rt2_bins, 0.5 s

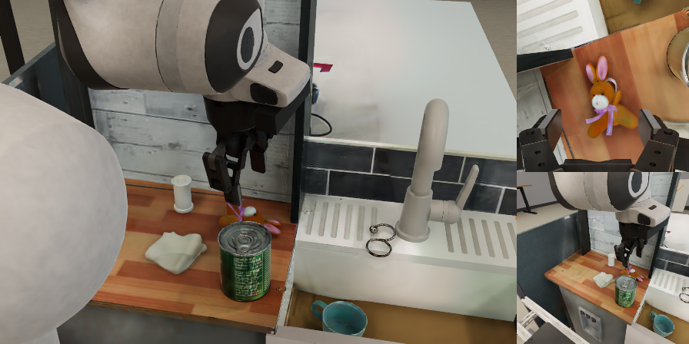R 423 -84 231, 17 -5 -98, -94 29 -18, 62. Camera -181 -221 639, 83 16 -54, 20 -98 0

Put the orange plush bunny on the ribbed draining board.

0 132 127 113 128 130 133 69
